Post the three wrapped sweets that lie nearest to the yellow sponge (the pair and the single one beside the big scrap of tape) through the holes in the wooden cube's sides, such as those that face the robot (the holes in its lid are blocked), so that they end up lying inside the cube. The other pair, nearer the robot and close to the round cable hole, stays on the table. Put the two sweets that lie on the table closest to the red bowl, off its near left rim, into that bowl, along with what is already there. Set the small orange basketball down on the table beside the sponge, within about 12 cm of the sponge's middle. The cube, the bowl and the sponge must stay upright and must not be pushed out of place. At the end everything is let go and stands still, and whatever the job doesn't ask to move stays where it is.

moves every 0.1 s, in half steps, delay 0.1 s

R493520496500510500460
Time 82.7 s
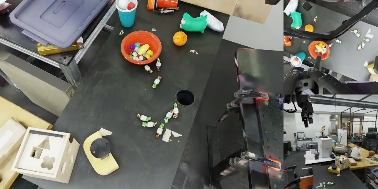C563 R559573347495597522490522403089e676507291

R486540489497518500460
R476564484497530500460
R469580477496538499460
R465588476496542499461
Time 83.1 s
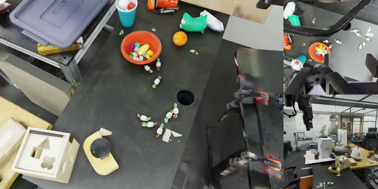C563 R558579345497598522482521404060e673505292

R465592479494544500471
R465590481494544500481
R466590483494546500492
R468588481494546500500
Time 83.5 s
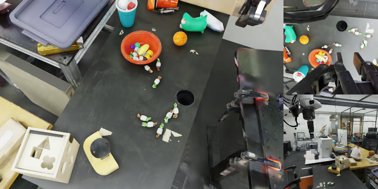C563 R553592341501598519464518409025e664500293

R466590480494546500500
R466590480494546500500
R465590481494546500500
R465590481496546501500
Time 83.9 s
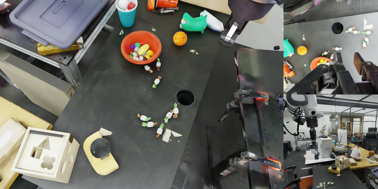C563 R549605338505599516445516418026e652495294

R463590480496546501500
R465592479494546503500
R465592479494546503500
R465592479494546503500
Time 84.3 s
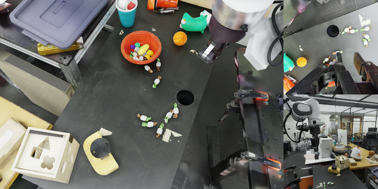C563 R544618334506599513429514431026e638492298

R463592480494546503500
R462590479494546503500
R461590480494546503500
R458590480494546503500
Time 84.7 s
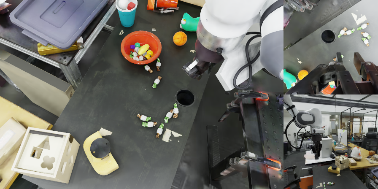C563 R540631331507599509415511448026e624491302

R455590480494546503500
R455590480496546501500
R453592481496544501500
R453592481496544501500
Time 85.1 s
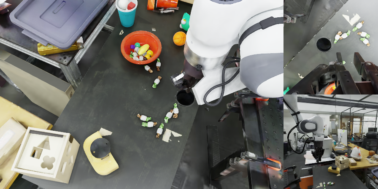C563 R536644327506600505406508467026e610494307

R453594481497544503500
R453596481497544503500
R455596480499544504500
R453596481499544504500
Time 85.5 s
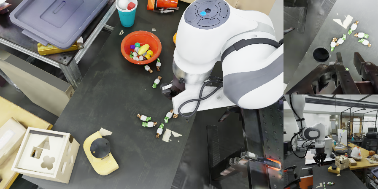C563 R531656324505600502401505488026e595499313

R455596483500542503500
R455596483500542503500
R456594484500542503500
R465572490501532501500
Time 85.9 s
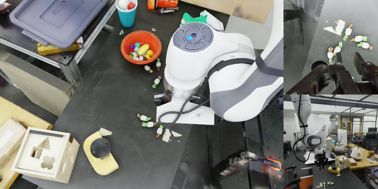C563 R526669320503600500400503509026e582507315

R468564493501528501500
R469556494503526503500
R469550494503526503500
R475542494503522503500
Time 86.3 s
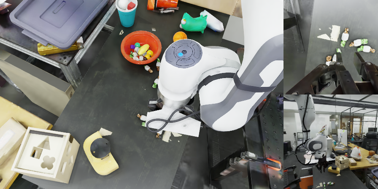C563 R522679318502600499403502522026e573515315

R476536496501520501500
R479530498501518501500
R480526500501516501500
R483524500501514501500
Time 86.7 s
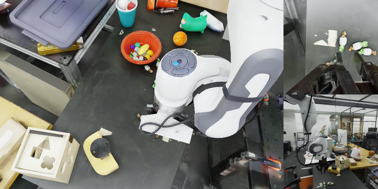C563 R520684317501600499405501530026e568519314

R484522498501514501500
R484522498501512501500
R486520500501512501500
R487514501501510501500
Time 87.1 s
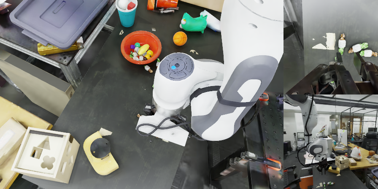C563 R519687316501600499406501535026e566522313

R489508503501508501500
R491504503
R491502503
R493502504
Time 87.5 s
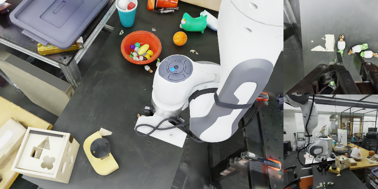C563 R519688316500600499407501537026e565523313

R494502503
R496502501
hold
hold
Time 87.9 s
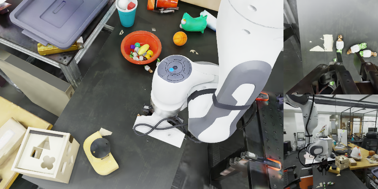C563 R518688316500600500408500539026e564523312

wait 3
R500518497
R500538492
R497562486
R496582482
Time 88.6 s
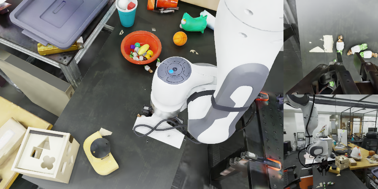C563 R518690316500600500408500539026e563526312

R494588483
R492586486
R492568491
R490554496
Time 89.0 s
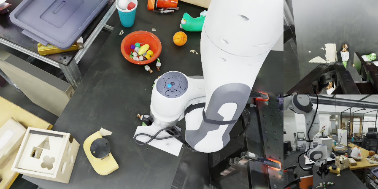C563 R518702313500600500408501539026e557535311

R492544497
R493536499
R493528499
R496524499
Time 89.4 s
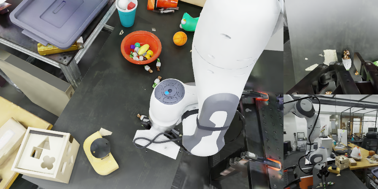C563 R518708313500600500408500539026e554541310

R496522499
R496522499
R497522497
R499520499
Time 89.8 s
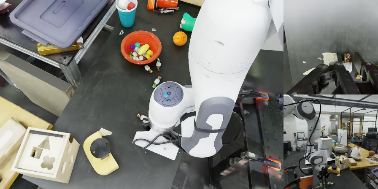C563 R517711313500600500408500539026e552544310

R499514499
R499508499
R497504500
hold
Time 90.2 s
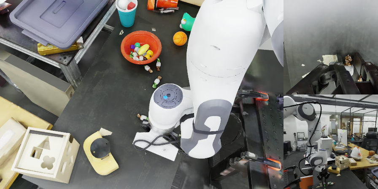C563 R517713313500600500408500539026e552546310

hold
R497500500500498500473
R497500500500498500473
R497502500500498500476
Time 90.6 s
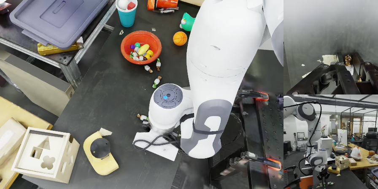C563 R517713313500600500408500539018e552546310

R500502500500498500487
R501502499500498500491
R501502499500498500491
R503502500500498500491
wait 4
R501480499501490499491
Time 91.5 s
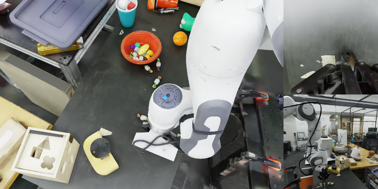C563 R517713313500600500408500538008e552546310

R500456500501480499491
R493434496504466499491
R486412491506456497491
R479406487506450497491
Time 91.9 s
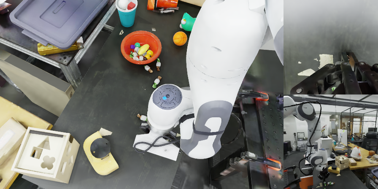C563 R515711312499600501404499528008e552545309

R476408481506448494491
R473422479506448494491
R469434480509446494491
R465446481509446494491
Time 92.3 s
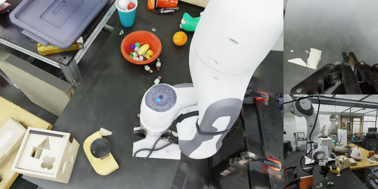C563 R509703309498600503400498503008e555538305

R458452480510446496491
R452456480509446497491
R449458483509446497491
R448458484509446497491
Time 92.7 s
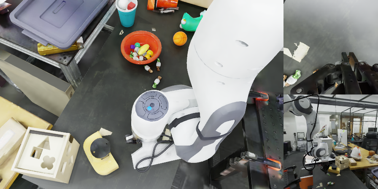C563 R502699304497600505403498475008e556536302

R448456484510446499491
R448456481508446500491
R448456478507446499491
R448458478507446499491
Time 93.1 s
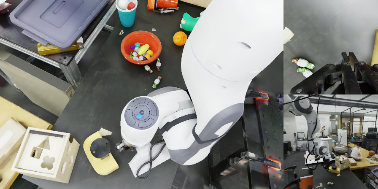C563 R494696301493599508413498450008e556536301

R448458478507446499491
R446458480507446501491
R446460480507446501491
R446460483506446500491
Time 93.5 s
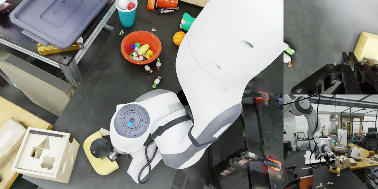C563 R486692296489599508431499428008e556536300

R445462481506446500491
R438468485504446501491
R431474490504448501491
R428488498503452503491
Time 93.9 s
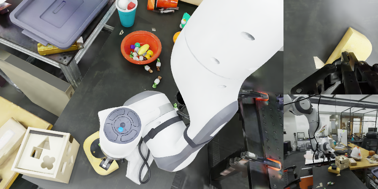C563 R478688292485599507453499412008e555536302

R431498504503460503491
R438504508501468501491
R449504508503476500491
R456502510501482499491
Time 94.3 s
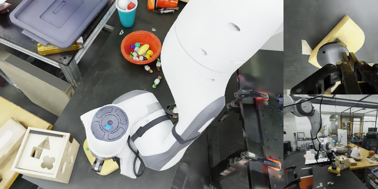C563 R469688291482598505472499404008e554540305

R462500510501486499491
R466498511501490499491
R469498511500492500491
R472496511501492501491
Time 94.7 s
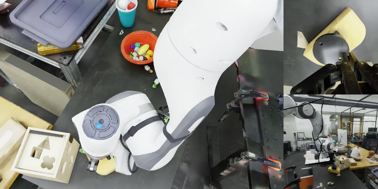C563 R465690291482598503479499402008e552544307

R472496511501492499491
R474496511501492499491
R479492510
R484490510
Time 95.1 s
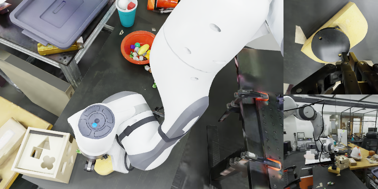C563 R462691292481598503482500402008e551546308

R490488510
R493488510
R493486510
R494488508
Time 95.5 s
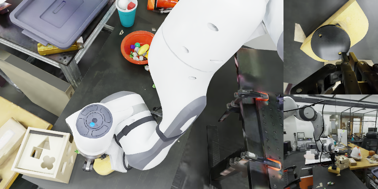C563 R461691292481598503483500401008e551547309

R497490508
R501494504
R503496500
R503498497
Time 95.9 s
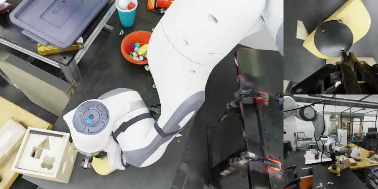C563 R460690293482598503483500401008e551547311

R503498497
R503498500
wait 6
R494508500500502497491
R487518498500504492491
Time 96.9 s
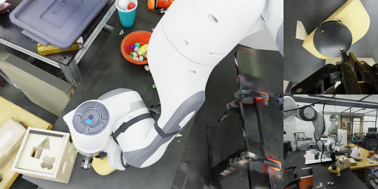C563 R460690293482598503483500401008e551547311

R472520500499506493491
R453520495497506497491
R442520495496504501491
R439520498497502506491
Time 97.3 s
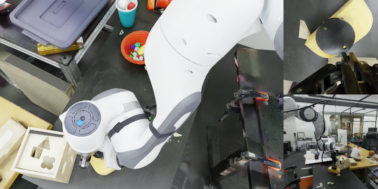C563 R458690294485599505482502402008e551549310

R452520497496502504491
R456520495496502507491
R459518495497502508491
R460518494497502511491
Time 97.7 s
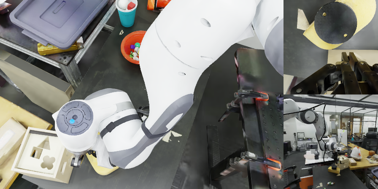C563 R453690295483598505482502402008e550552310

R463516494497502511491
R465516495498500513491
R465516498498502513491
R463516500500502514491
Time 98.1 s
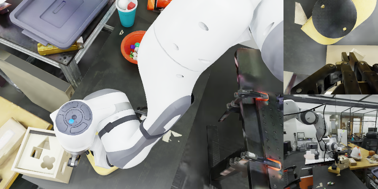C563 R450690295480598505482501402008e550553310

R463516500500502514491
R469516497498502513491
R473514496499504510491
R477514497499504507491
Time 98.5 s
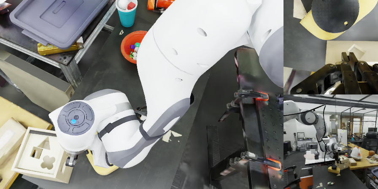C563 R448690296476597505483501401008e549554309

R480514497499504507491
R482514496499504507491
R482514496499504507491
R484514496500504506491
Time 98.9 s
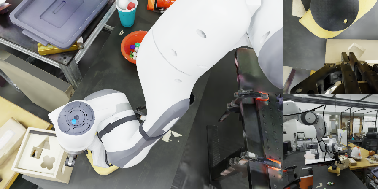C563 R447690295475597505482501402008e549555309

R489512497
R493508499
R496502501
hold
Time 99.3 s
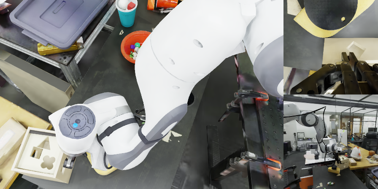C563 R445692295473596506481500402008e549557308

R500496503
R501496501
R504498501
R506498500
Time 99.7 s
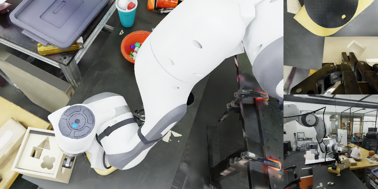C563 R444692295473596506481501402008e548558307

R506498500
R506498500
R506498500
R506498500
R506498500499500499514
R506498500499500499508
R506498500499500499508
R506498500
